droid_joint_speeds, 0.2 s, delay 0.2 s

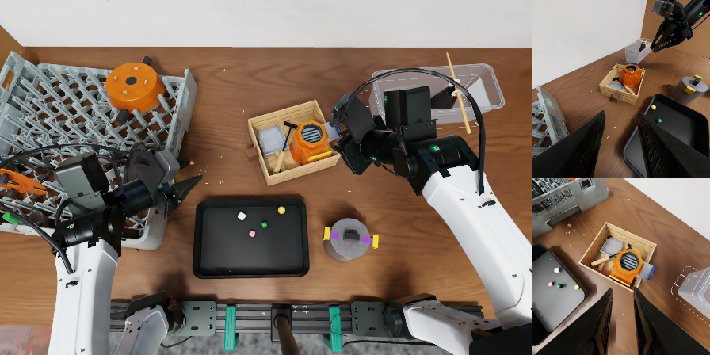R joints 14 83 67 -38 -20 -26, 354 -111 192, 46 45 -77, 71 -70 2, 26. L joints 17 61 40 -28 61 45, 279 187 208, 57 -73 -38, -79 -62 1, 39. Camera 64 35 789, 33 1 -94, 1 -100 0

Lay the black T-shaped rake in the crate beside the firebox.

[0.00, 0.02, 0.00, 0.01, 0.00, -0.01, 0.71, 0.00, 0.00, 0.00, 0.00, 0.00, 0.00, 0.56]
